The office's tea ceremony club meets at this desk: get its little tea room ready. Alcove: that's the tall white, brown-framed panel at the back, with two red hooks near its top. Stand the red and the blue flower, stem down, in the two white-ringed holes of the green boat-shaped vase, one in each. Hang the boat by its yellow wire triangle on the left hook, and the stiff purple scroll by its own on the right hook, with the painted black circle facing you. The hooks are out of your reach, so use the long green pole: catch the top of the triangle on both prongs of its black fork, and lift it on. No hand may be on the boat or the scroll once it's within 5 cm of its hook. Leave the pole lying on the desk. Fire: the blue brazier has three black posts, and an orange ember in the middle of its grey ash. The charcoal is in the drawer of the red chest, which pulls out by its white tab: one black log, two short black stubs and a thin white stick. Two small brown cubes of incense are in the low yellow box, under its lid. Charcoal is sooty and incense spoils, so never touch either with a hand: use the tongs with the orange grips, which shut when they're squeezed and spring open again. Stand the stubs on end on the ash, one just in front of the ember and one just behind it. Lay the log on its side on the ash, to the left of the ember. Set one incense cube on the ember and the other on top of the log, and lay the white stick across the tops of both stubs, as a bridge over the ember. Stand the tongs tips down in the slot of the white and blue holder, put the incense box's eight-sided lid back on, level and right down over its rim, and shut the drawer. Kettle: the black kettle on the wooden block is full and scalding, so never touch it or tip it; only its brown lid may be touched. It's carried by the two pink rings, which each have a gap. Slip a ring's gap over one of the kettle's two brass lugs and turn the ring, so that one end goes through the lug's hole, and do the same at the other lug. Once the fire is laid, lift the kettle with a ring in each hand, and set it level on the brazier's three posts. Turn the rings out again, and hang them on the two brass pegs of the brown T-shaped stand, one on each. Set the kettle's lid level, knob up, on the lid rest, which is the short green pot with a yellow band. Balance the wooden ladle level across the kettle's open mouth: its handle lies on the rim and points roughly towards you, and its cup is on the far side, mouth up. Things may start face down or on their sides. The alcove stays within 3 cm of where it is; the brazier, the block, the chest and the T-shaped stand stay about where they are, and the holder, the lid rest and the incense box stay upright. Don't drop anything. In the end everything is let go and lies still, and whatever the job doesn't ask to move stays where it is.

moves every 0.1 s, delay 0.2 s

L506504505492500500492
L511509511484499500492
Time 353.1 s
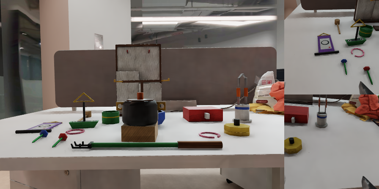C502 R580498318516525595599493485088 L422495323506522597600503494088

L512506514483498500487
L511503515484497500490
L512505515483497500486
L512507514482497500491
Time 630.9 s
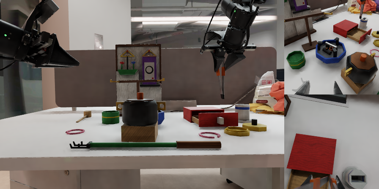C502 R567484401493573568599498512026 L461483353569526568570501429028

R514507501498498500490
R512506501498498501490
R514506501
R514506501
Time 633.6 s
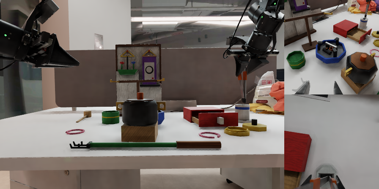C502 R585488402491575566599499514026 L461483353569526568570501429028

R500514501
R500514501
R500512501
R500510502
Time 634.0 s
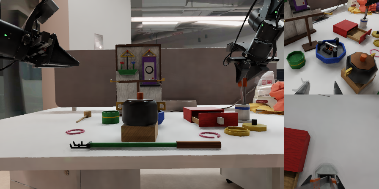C502 R585494402491575566599499514026 L461483353569526568570501429028

R500508502
R500507502
R500505501
R500505501
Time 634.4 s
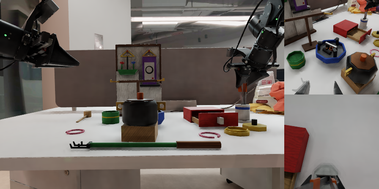C502 R585498402491574566599499514026 L461483353569526568570501429028

R500507502
R500508502
R500507501
R500503501
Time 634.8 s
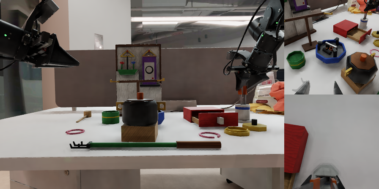C502 R585501402491574567599499514026 L461483353569526568570501429028

hold
hold
hold
R500500501500500499525
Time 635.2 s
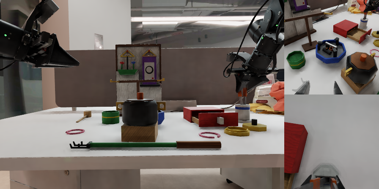C502 R585502402491574567599499514026 L461483353569526568570501429028

R500500500500500499525
R501500500500500500515
hold
hold
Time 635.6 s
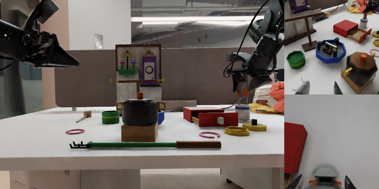C502 R585502403492574567599499514049 L461483353569526568570501429028

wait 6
R501489489
R502478478
R499488469496500499492
R496505468493500499492
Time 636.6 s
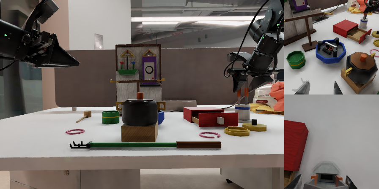C502 R585501400491575566599499514050 L461483353569526568570501429028

R495521466489500499495
R494523466489500498490
R493519467490500498491
R494518470491500498495
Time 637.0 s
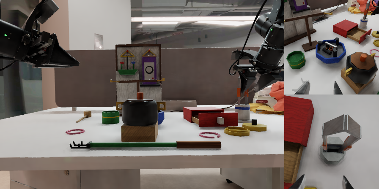C502 R584503388491580559599500514040 L461483353569526568570501429028

R496512479494500498500
R497510482495500498500
R497509483495500498500
R498509484495500499500
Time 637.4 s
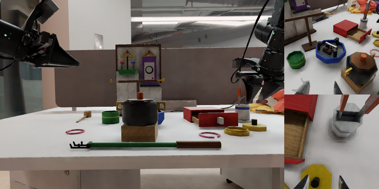C502 R581509379492586550599500515034 L461483353569526568570501429028

R498508486495500499500
R499506488496500499500
R499504489497500499500
R499504490497501499500
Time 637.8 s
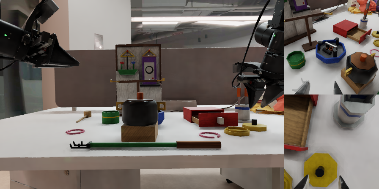C502 R580513374493589546599500515034 L461483353569526568570501429028

R499504491
R499504491497500499500
R499503491
R500502493
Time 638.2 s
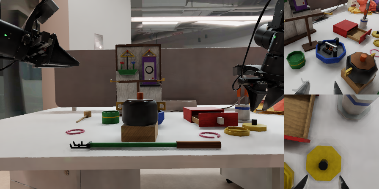C502 R579514371493590543599500516034 L461483353569526568570501429028

R500501496
hold
hold
hold
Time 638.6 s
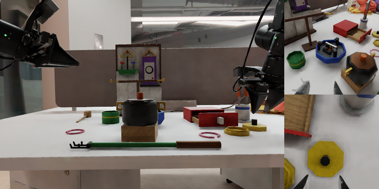C502 R579515369493591542599500516034 L461483353569526568570501429028

hold
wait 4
R499507503
R499512506
R499515507
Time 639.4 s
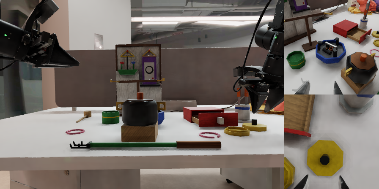C502 R579515369494591542599500516034 L461483353569526568570501429028

R499514506
R499511506
R499508504
R500507504
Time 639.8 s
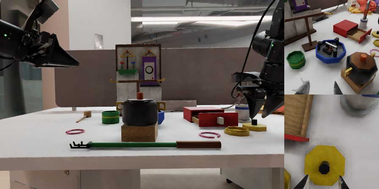C502 R579520371494591542599500516034 L461483353569526568570501429028

R500508504
R499509504
R499508505
R500506503
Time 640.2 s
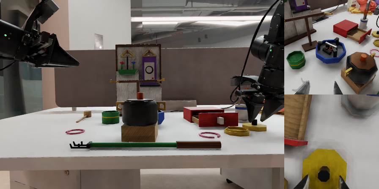C502 R578522372494591542599500516034 L461483353569526568570501429028

R500503502
R500501502
R500502501
R500502501
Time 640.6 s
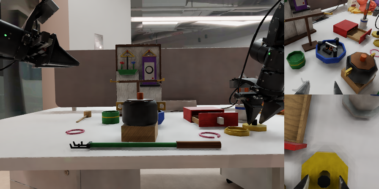C502 R578523373494591542599500516034 L461483353569526568570501429028

R501502501
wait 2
R500500501
hold
R500500500499500500467
R500500500499500500467
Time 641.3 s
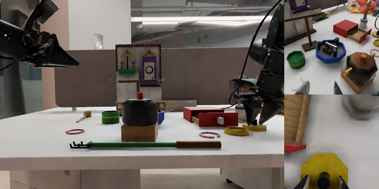C502 R578524373494591542599500516034 L461483353569526568570501429028

R500501499499500500481
R500501499499500500489
R500500499499500500489
R500501499500500500489
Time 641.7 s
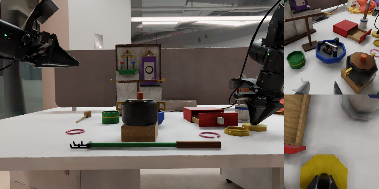C502 R578524373494591542599500516013 L461483353569526568570501429028

hold
hold
hold
hold
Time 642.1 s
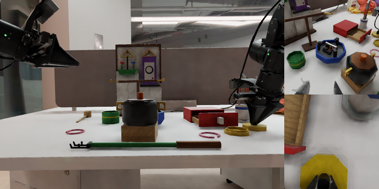C502 R578524374494591542599500516013 L461483353569526568570501429028

R499490496
R499480493
R495475483
R491476475
R491483477
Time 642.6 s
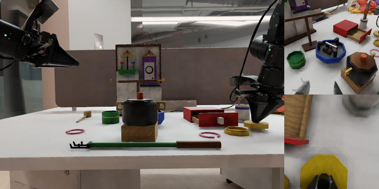C502 R578520371494591541599500516012 L461483353569526568570501429028

R485489481
R480492483
R479492486
R486497500
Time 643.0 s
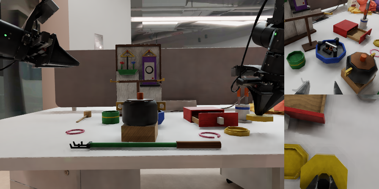C502 R573515362494591540599500516012 L461483353569526568570501429028

R492503509
R495505513
R495503513
R495501512
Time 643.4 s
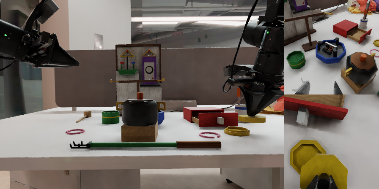C502 R568516360493591540599500516012 L461483353569526568570501429028

R496500511
R496500510
R496501510
R496501510
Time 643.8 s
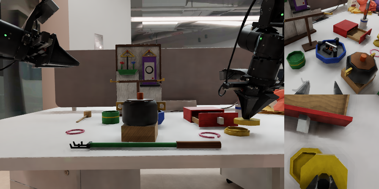C502 R566518363493591540599500516013 L461483353569526568570501429028

R498499508
R499497506
R499497505
R499497505
